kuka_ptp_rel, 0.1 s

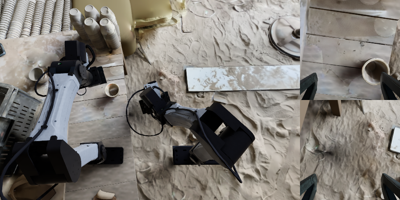R joints 44 91 30 2 15 21, 259 -21 480, 54 15 -83, 32 -95 3, 90. L joints 3 79 62 -56 -4 -13, 294 239 622, 30 9 -95, 29 -96 0, 89. Camera -4 -2 1294, 30 0 -95, -1 -100 0

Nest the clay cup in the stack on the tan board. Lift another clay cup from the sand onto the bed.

R: PTP_REL {A1 -1.95, A2 0.85, A3 -1.36, A4 1.70, A5 -0.39, A6 -1.85}
R: GRIP(88.6)
L: PTP_REL {A1 -2.22, A2 -0.10, A3 -0.87, A4 0.49, A5 -0.49, A6 -1.16}
L: GRIP(88.5)
